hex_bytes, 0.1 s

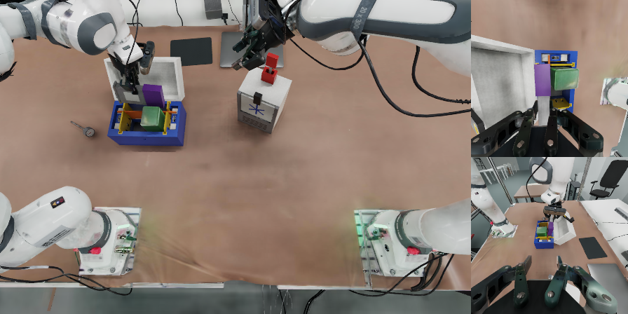R -9 542 478, -71 70 0, 3 3 100, 58. L -385 722 505, -12 98 -15, -1 -16 -99, 25. Camera 933, -2 95 31, 100 2 0

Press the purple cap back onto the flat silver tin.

8008008008008008005148067FA84C7FE806806FFF
